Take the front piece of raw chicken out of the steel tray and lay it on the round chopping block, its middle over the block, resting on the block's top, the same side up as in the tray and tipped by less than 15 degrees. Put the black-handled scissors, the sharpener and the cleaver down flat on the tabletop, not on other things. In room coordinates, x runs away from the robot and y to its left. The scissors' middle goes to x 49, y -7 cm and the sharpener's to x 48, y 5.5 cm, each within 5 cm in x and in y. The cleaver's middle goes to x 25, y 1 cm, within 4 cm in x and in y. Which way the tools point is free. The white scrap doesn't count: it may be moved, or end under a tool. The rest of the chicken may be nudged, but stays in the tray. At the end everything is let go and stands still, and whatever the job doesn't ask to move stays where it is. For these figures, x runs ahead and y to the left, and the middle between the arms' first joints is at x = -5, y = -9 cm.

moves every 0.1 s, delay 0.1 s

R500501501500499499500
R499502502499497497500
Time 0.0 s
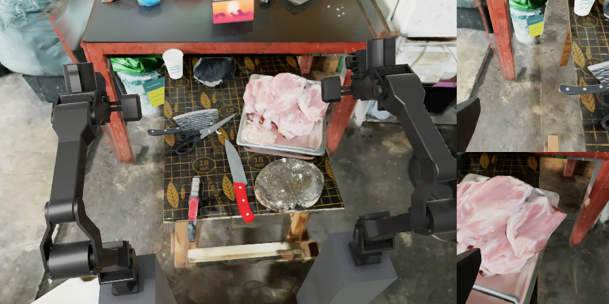C554 R580672428491566575599499513086 L426672408490566575599501512086

R497504505497495494500
R494506507495491491500
R492508509493488488500
R492511511492486486500
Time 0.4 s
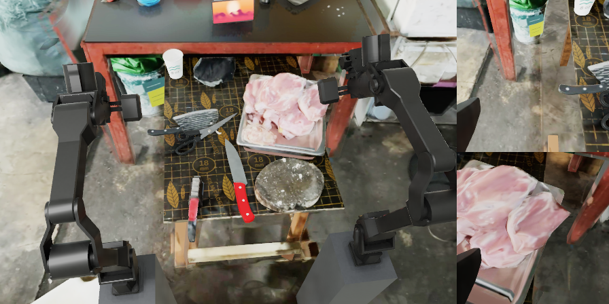C554 R578675431491572569596489525086 L426672408490566575599501512086

R490513512492483484500
R488516513491480483500
R487519513490477483500
R487521513489476483500
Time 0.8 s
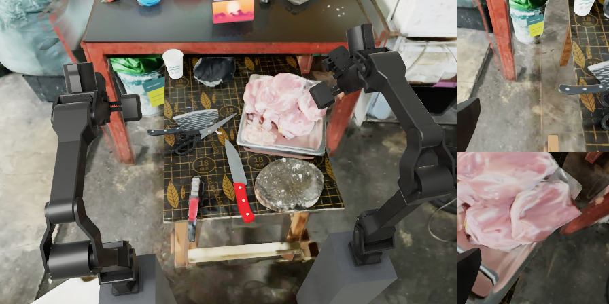C554 R573681436490582556581474552086 L426672408490566575599501512086

R486522512489474483500
R485524512488472483500
R485525511488471484500
R485526509488471486500
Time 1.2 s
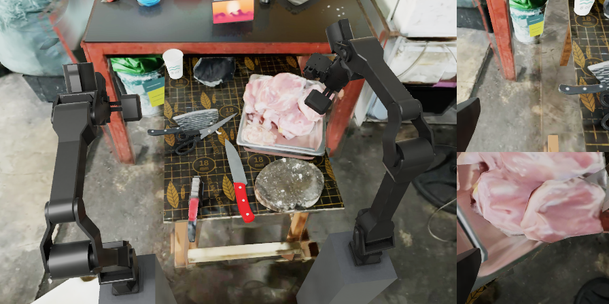C554 R568692440492592538549471582086 L426672408490566574599501512086

R486526507489471487500
R485527506489471489500
R487527505489472490500
R488525503489474491500
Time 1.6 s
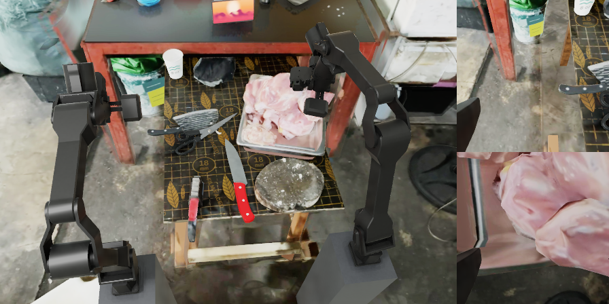C554 R562703443495598519508481598086 L426672408490566574599501512086

R489523501490476493500
R490521501491478495500
R492518500492481496500
R494515500494485497500
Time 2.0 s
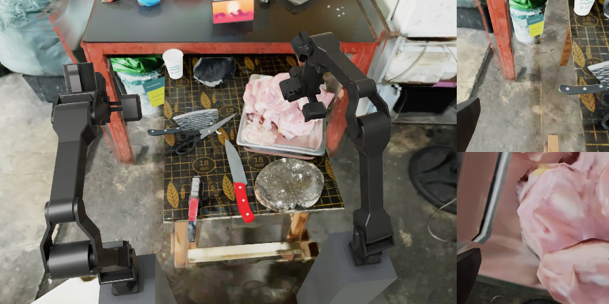C554 R558712443498600505477495597086 L426672408490566574599501512086

R495511499495489498500
R497506500498494499500
hold
hold
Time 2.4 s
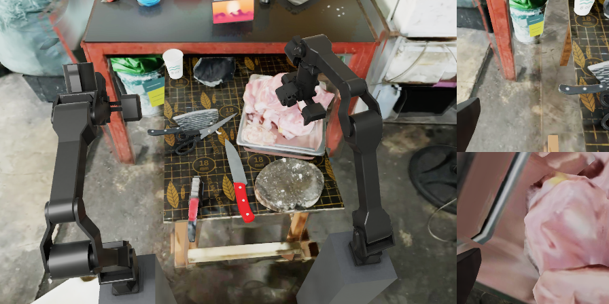C554 R557715442500600500467500594086 L426672408490566574599501512086

hold
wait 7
R500505501500499500491
R500512502499498500491
R499515501
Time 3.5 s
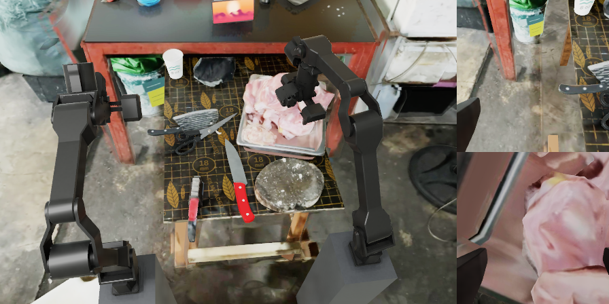C554 R557717443500600500466500594075 L426672408490566574599501512086

R499515501500498500500
R499511501
R499510501500499500496
R500513501
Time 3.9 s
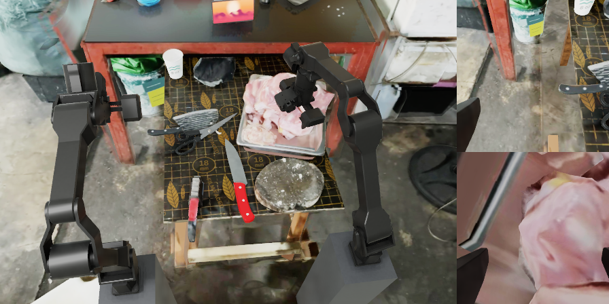C554 R557722443500600500464500593075 L426672408490566574599501512086

R499515501
R500513501500499500500
R499510500
R500509499
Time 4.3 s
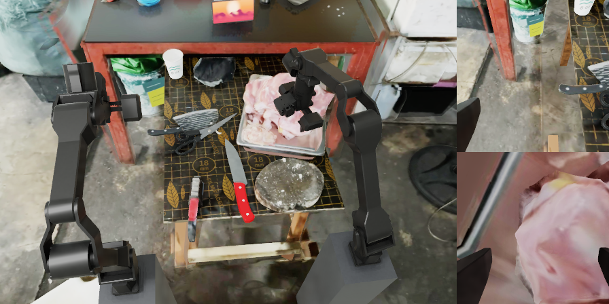C554 R557726443500600501464499593072 L426672408490566574599501512086

R499507493
R498505488
R498505484
R497504483
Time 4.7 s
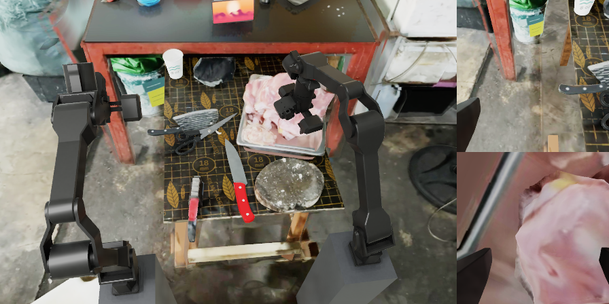C554 R556727441500600504463497593072 L426672408490566574599501512086

R497504483
R497505482
R497504483
R498505483
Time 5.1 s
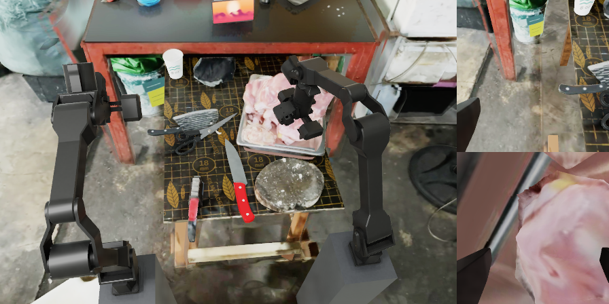C554 R555727436499600504463496593072 L426672408490566574599501512086

R499504488
R499501489
R499497490
R499493496498498500500
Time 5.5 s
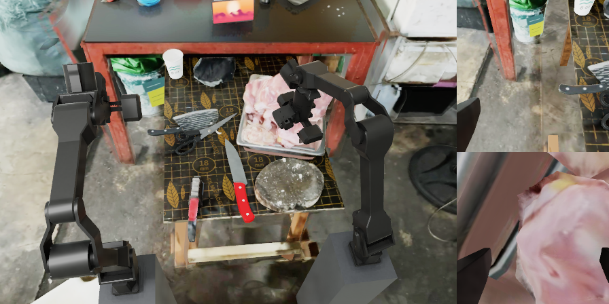C554 R555727432500600503463498593072 L426672408490566574599501512086

R499492504499496500500
R499494507500497500509
R498497506500497500509
R499499504500498500505
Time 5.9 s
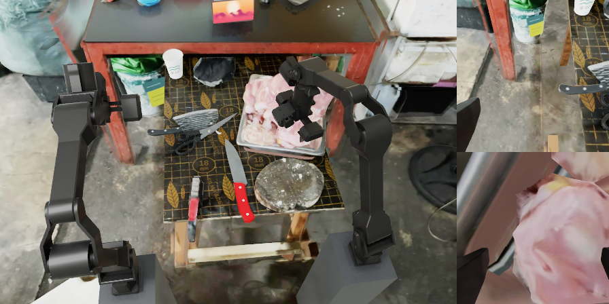C554 R554724433500600501460499591083 L426672408490566574599501512086

R499499504500498500500
R499499504
R499499505500498500500
R499499505500498500506
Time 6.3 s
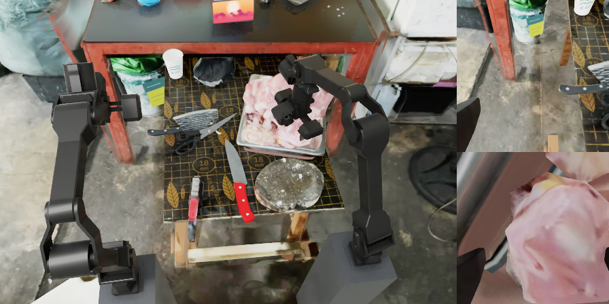C554 R554724434500600500457500590080 L426672408490566574599501512086

R499499504500498500506
R499499504
R500499505500498500500
R499499505500497500500
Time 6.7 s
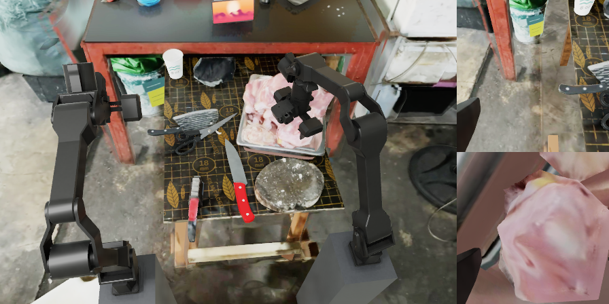C554 R554724436500600500455500589086 L426672408490566574599501512086

R499499504
R500500502
hold
hold
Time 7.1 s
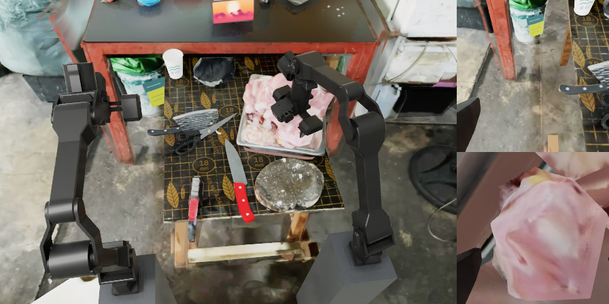C554 R554724437500600500453500588086 L426672408490566574599501512086

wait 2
R499502500500502500500
R500505499500504500500
R500506499500505500500
R500506499500505500500
R500508500500503500500
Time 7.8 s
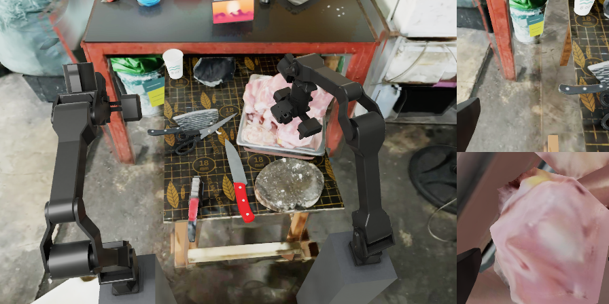C554 R554726437500600500458500591086 L426672408490566574599501512086

R500511499
R500513500
R500513500
R499510500
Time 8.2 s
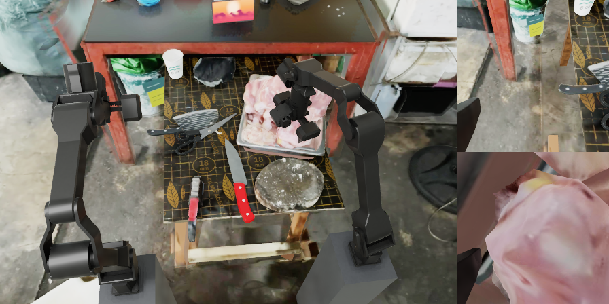C554 R553731437500600500459500591086 L426672408490566574599501512086

R500507500
R500503500500501500494
R500501500500501500494
R500500500500500500488
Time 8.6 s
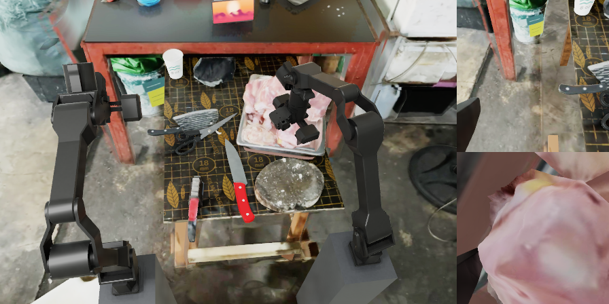C554 R553733437500600500460500591081 L426672408490566574599501512086

R500500500500500500488
R500500500500500500488
R501500500500500500488
R500500500500500500494
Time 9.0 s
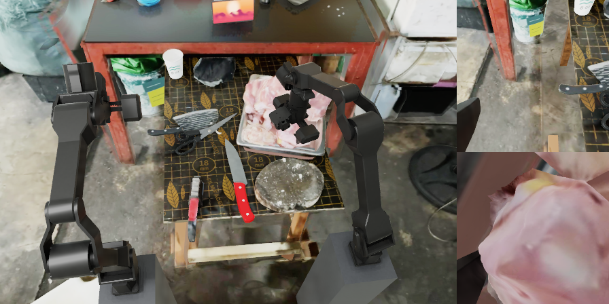C554 R553733436500600500460500591073 L426672408490566574599501512086

R500500500500500500488
R500500500500500500494
R500500500500500500494
R500489499500500500494
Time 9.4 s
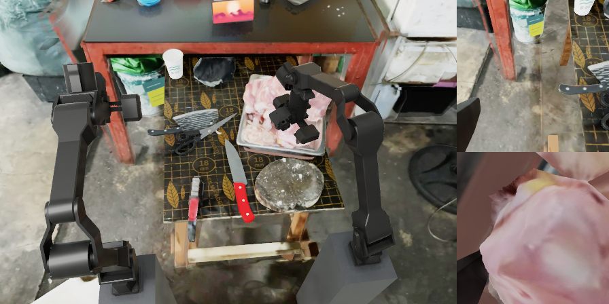C554 R553733436500600500460500591072 L426672408490566574599501512086

R500477498500500500504
R500467497
R499462496
R500466496
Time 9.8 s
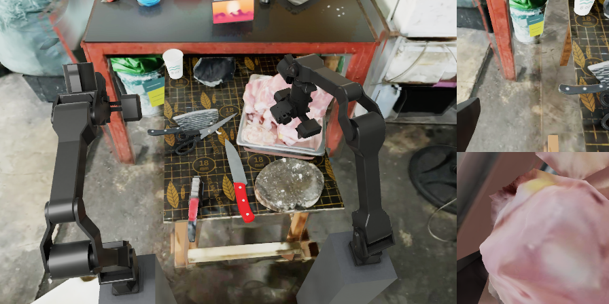C554 R553722436500600499459501591073 L426672408490566574599501512086

R500470497
R500483498
R500494500
hold
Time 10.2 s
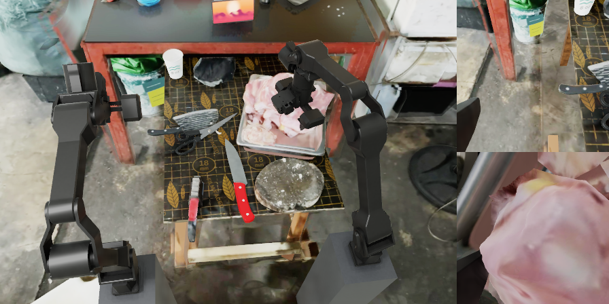C554 R553714435500600500460500591073 L426672408490566574599501512086

hold
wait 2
R498499496
R493497487
R488496475
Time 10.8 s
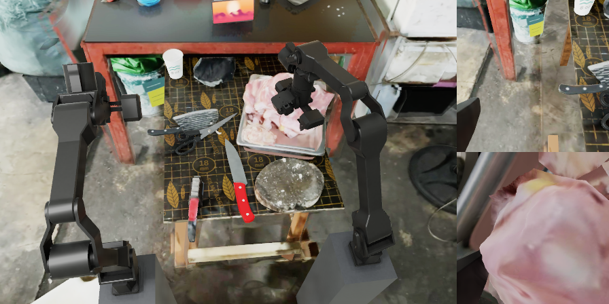C554 R552714433500600500460501591073 L426672408490566574599501512086

R484496463
R483498453
R485500446
R488503443
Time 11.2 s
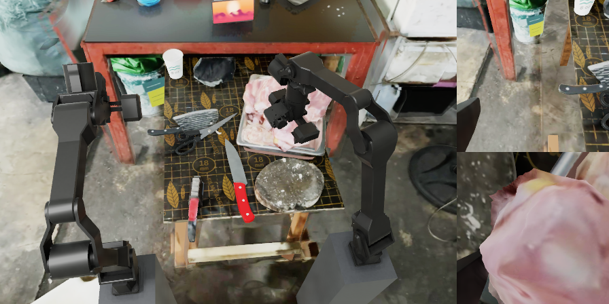C554 R546712415500600500459500591073 L426672408490566574599501512086

R493505444500500501500
R498507448
R502508456
R502507466
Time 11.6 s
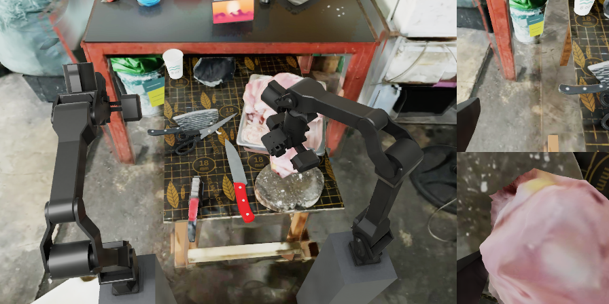C554 R545714395500600500459500591073 L426672408490566574599501512086

R502505479
R501502492
hold
hold
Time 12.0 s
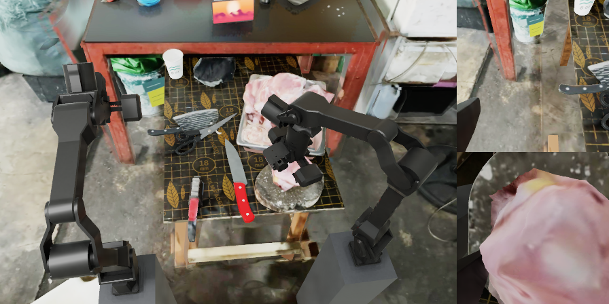C554 R545715389500600501459499591073 L426672408490566574599501512086

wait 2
R500506500
R500512500
R500513500
R499512500
